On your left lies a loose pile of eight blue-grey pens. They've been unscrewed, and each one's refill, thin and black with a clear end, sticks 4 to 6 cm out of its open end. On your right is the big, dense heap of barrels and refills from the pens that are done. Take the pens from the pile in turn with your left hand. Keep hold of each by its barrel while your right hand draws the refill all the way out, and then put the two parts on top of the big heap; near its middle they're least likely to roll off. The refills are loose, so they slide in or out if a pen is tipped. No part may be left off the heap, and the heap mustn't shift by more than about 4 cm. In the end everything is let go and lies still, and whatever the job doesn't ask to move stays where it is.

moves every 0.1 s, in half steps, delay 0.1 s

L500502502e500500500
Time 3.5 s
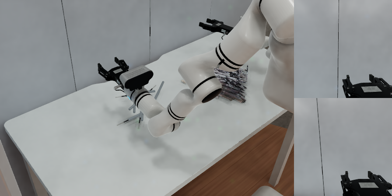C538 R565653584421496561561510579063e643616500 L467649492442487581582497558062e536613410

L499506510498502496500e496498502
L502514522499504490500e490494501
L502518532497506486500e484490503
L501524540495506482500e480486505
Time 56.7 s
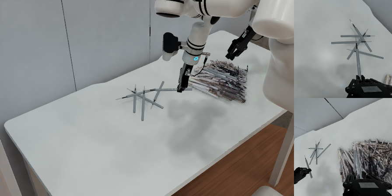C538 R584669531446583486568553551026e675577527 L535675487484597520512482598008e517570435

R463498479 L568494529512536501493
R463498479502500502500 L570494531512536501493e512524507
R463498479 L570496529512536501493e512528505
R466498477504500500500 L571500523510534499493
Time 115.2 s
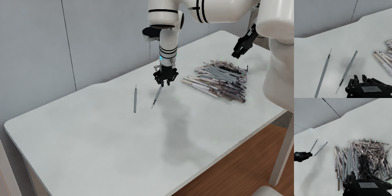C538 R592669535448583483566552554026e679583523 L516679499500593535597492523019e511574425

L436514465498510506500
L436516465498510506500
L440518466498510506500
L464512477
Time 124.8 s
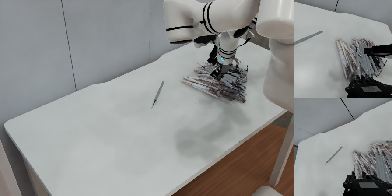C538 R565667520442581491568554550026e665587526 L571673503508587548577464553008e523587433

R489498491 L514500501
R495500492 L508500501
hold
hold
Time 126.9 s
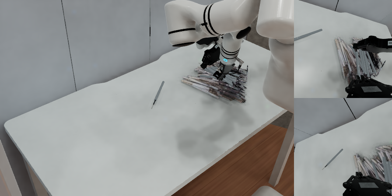C538 R557675523443582491568553551003e654592525 L573673503508587548576463554008e524589433

R473498536
R469498540
R467498544
R465498544
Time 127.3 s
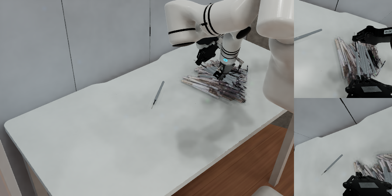C538 R551674531443582491568553551003e648591524 L573673503508587548576463554008e524589433

R465498542
R467498540
R472498532
R476498524
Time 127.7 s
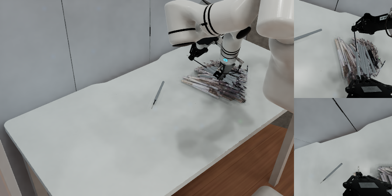C538 R545674540443582491568553551003e639591523 L573673503508587549576463554008e524589433

R490500521 L502502504500498500493
R504500526500500496498 L501502508498496500493
R530502530500498494498 L505502518498496500493
R544498527500496494498 L506502527498494502493
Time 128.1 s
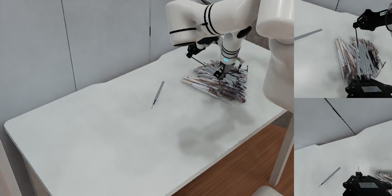C538 R546674544445583491568551552003e635590522 L573673505507588548574463556008e526589435

R560504526501498492498 L510502531
R566506525501500492498 L512504533500496502493
R569508515503498492498 L512506535498494502493
R573510511503496492498 L513506537
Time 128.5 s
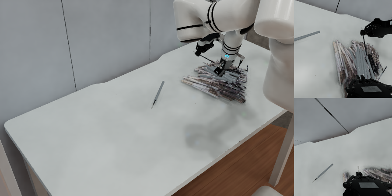C538 R558675548449586490570548553003e641589524 L574674512503588547572465560008e531588440

R574512507503496492498 L513506537498496502493
R572514505503498492498 L514508535
R544510503 L513504519
R538512503500498496498 L509506517500498500493e519486519
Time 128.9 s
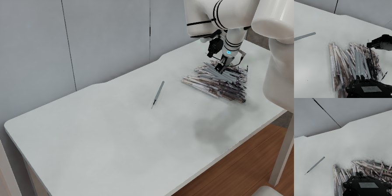C538 R570678548454588490571544556003e650589526 L576675518502589546572467561008e537588445

R538512499500498496498 L507508521500496502493e524484524
R542514497500500494498 L508506523500498502493
R528508500 L507504513
R520508501502498498498 L505506510498498500493
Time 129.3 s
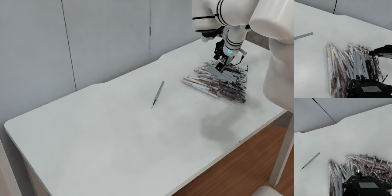C538 R576680547456589489571542557003e654589526 L577677521500589546570468563008e541586448

R518510501502498498498 L503508510
R520512499500498496498 L507508509500498500493
R516510501 L505508508e515488513
R514510501500500496498 L505506508500498500493e515484515
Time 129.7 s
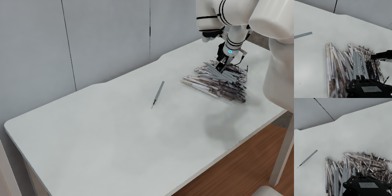C538 R579681547458590489571540558003e655589526 L578679523499589545569468565008e544586449

R512512501 L501506510
R508514501502498496498 L500512506500498502493
R506512500 L502512500
R502506500 L504504500
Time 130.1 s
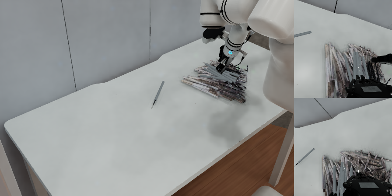C538 R581684546460591489571538559003e655590526 L578681524497589545569469566008e546585451

Le504492504
hold
L496498504
L494498504
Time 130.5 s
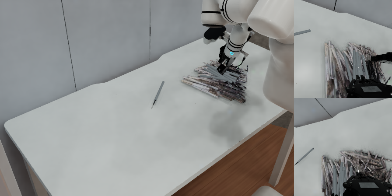C538 R581684547460591490571538559003e655590526 L578681524498589545569469565008e547584452

L496500502
hold
hold
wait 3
R500500500500500500514 L500500500500498500514
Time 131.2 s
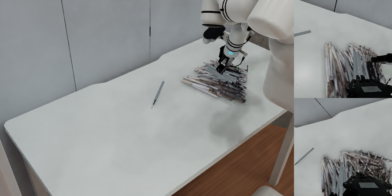C538 R581684547460591490571538559003e655590526 L578681524497589545569469566008e547584452

R500500500500500500508 L500500500500498500507
R506488498498500502505 L494494498
R512474499498500504500 L488486495
R521464493496502506516 L467482490500508502505
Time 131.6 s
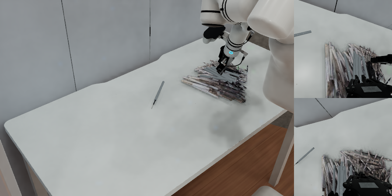C538 R582682546459591489570539559011e658589526 L577679524497589545569469566014e544583451

R523462488495502508516 L453480487500514506505e452468493
R527466482495502508510 L435486483499518508500e447466488
R528466478495502508500 L433484485501524510500
R528470474493502508500 L427492483501522510500
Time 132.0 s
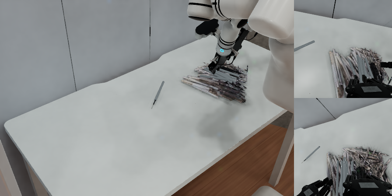C538 R586675543454588486569545557026e667587526 L566676521499589545580474554019e535578449

R526470472493502508500 L427496481499522510500
R524476472495502508500 L429500479499522510500
R522478474495502510500 L429502479499522510500e453500460
R518484479495502508500 L431504477499524510500e455506457
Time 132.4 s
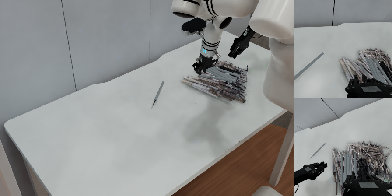C538 R591670537449584484566551555026e676586524 L553676517500589545591481536019e525574443

R513490485496502506500 L430508475499522508500
R505494492 L430510475499522508500
R502496498 L429510479499520510500
R498496500 L429510479499520510500
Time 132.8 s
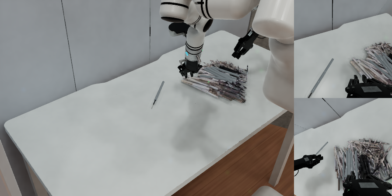C538 R592669535447583482565553554026e680586522 L539678512502590544598489518019e518574435

L433512479501522508500e475516458
L431516477499522508500e477526454
L432524471497520508500
L459516481498508504500
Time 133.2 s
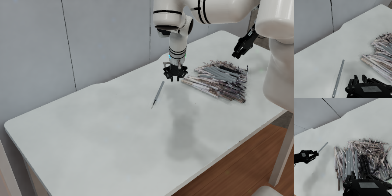C538 R592669535447583482565553554026e680586522 L526681508504590544600497498019e514576429

L469512490500506502500
L469514492500514504500
L465518487500510504500
L485514491500506502500
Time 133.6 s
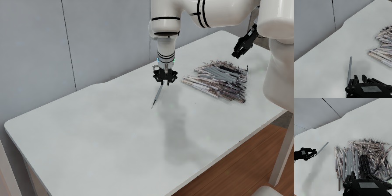C538 R592669535446583482565554554026e680586522 L518683506504590544599501489019e514579426

L490514493500508502500
L490514497500512502500
L488516495498508502500
L494514496498506502500
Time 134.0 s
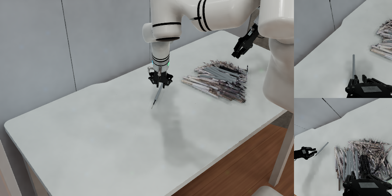C538 R592669535446583482565554554026e680586522 L515685506504590543598504482019e514581425

L496510498500508502500
L496512498500510502500
L496514498498510504500
L502512500498508502500
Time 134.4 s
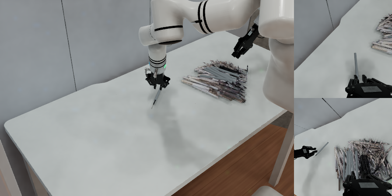C538 R592669535446583482565554554026e680586522 L513687505504590543596507475019e515583425

L506506502
L506502500
L506502500
L504502500
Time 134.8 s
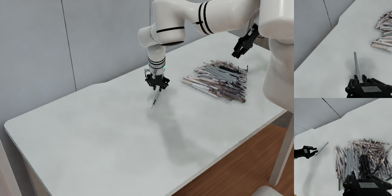C538 R592669535446583482565554554026e680586522 L513688506505590542596508473019e516584426

L504502500
hold
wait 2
L502502504
L503506508
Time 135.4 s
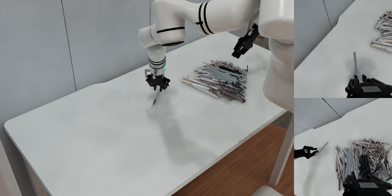C538 R592669535446583482565554554026e680586522 L513688506505590542596507473019e517585427

L505506510
L507506511
L505508510
L505508508
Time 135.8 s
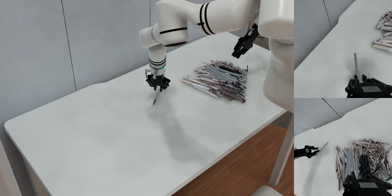C538 R592669535446583482565554554026e680586522 L514690508505590542596507473019e519586428

L505508508
L505510510
L505510508
L508510507
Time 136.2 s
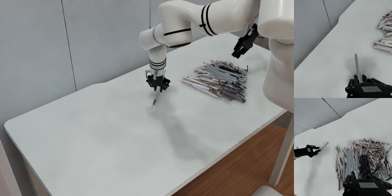C538 R592669535446583482565554554026e680586522 L514691509505590542596507473019e521588430

L504512506
L504510506
L506508504
L504506504
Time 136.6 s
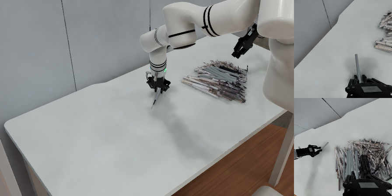C538 R592669535446583482565554554026e680586522 L514694510505590542596507473019e524590432

L502506504500502500493
L502504504500500498493
L504502502500500498484
L504502502500500500487
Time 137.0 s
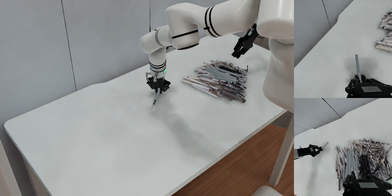C538 R592669535446583482565554554026e680586522 L515695511506590542596506473008e526591434

L502500502500500500493
L500500500500502500494
L500500500500500500494
hold
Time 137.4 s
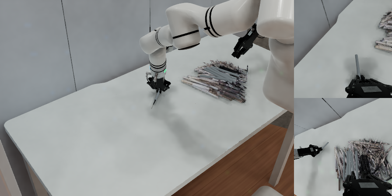C538 R592669535446583482565554554026e680586522 L515695511506590542596506473008e526591434

hold
hold
R496500494 L498488500
R493498485 L500474500
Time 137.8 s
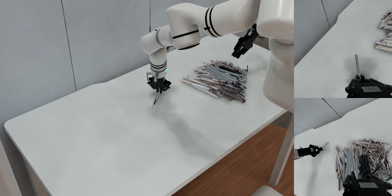C538 R592668534446582482565554553026e680586522 L516694511506590542596506473008e525589433

R490500477500496502500 L498456500500492498494
R490502475 L496444500498482496494
R486502469498498502500 L504438504499474492494
R483500465 L513434511501470490494
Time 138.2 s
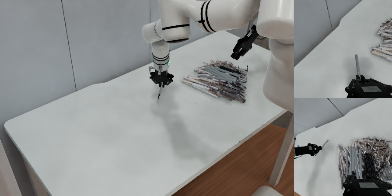C538 R589668529446582481564555554026e680586522 L518684511506591541599500486008e519582431

R483500465498496502500 L531444514501470490494
R483500465500494504500 L541452515501470490494
R482500467 L555464518503470488494
R483500465498498502500 L557472520503470488494
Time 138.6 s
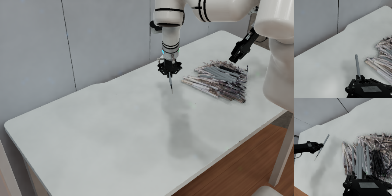C538 R586668523445581479562556554026e680587521 L526676513504591542599491509008e516574432

R483500465498496502500 L563480521503472486494
R481498465498496504500 L567484521505470486494
R481498465 L571494517507470486494
R483500465498498502500 L573496517507474488494e519528511
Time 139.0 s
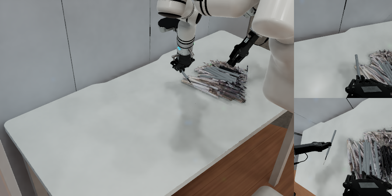C538 R583667516444579477561559554026e679588521 L540673517503589546591478536008e518572436

R490500477 L545498509502486494494e512530503
R487498481 L538506503502486494494
R487500481500498502500 L536506505503480492494
R488498477 L548502507505484492494
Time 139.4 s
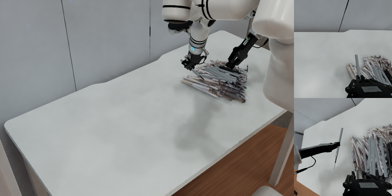C538 R581667511443579475560560554026e679589521 L548672519501587549584473547008e521576438

R491500485 L530502504502490496494
R491500487500498502500 L526502504502490496494
R491500487 L522502504504484494494
R493500485500498502500 L526502504504488494494
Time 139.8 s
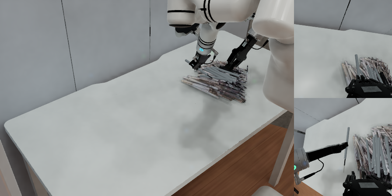C538 R579667509443578475559560554026e678590521 L553672520498586551578469554008e524579439

R493500487 L520504501502490494494
R495500490 L516500503502490496494
R493500487500498502500 L516502501502488496494
R491500485 L520502501504484494494
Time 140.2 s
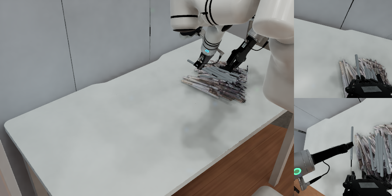C538 R578667506442578474558561554026e678590521 L556673521496585553571465561008e526583440

R493500489 L516502499504488494494
R496500494 L510502499
hold
hold
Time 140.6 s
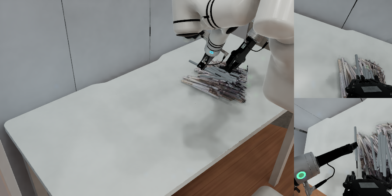C538 R578667505442577474558561554026e677591521 L558673521495584554567462564008e527585439

hold
R490512497
R484522497
R480528497
R478528494500498502500
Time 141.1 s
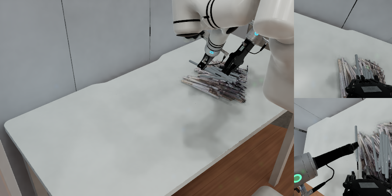C538 R575670505442577474558561554026e675593520 L558673521495584554567462564008e527585439

R480524495500498502490
R484520493498500500490
R490510495500500500478
R496504500500500500483
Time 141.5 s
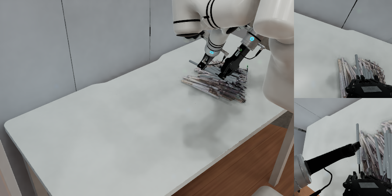C538 R572674503442577473557562554008e672596520 L558673521495584554567462564008e527585439

R500502502500500500493
hold
R507500488
R518498479
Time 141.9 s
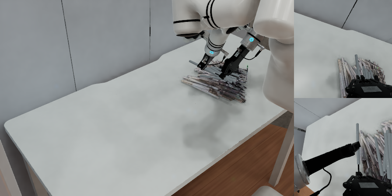C538 R573675503442577474557562554003e673596519 L558673521495584554567462564008e527585439

R528500470
R533500466
R535500462
R537500463
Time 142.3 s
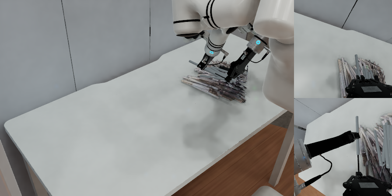C538 R579675497442577473557562554003e678596517 L558673521495584554567462564008e527585439

R537500463
R535500464
R530500470
R526500476e528508474
